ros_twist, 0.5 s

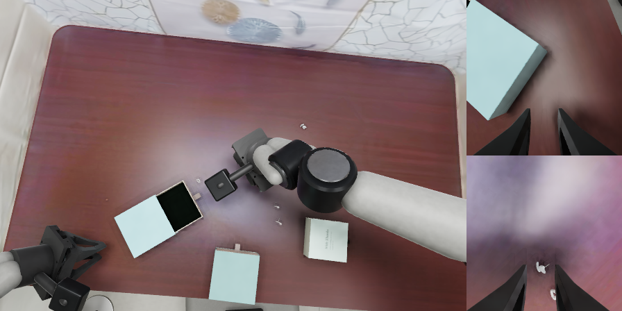R 418 5 45, 0 15 -99, 87 49 7, 23. L 266 313 54, 0 -53 -85, -86 44 -27, 23. Camera 347 67 590, 17 -5 -98, -6 -100 4

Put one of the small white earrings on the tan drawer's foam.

right_twist: {linear: {x: 0.008, y: -0.015, z: -0.001}, angular: {x: -0.11, y: 0.00, z: -0.01}}
right_gripper: {position: 0.024}
left_twist: {linear: {x: 0.000, y: 0.000, z: 0.000}, angular: {x: 0.00, y: 0.00, z: 0.00}}
left_gripper: {position: 0.024}
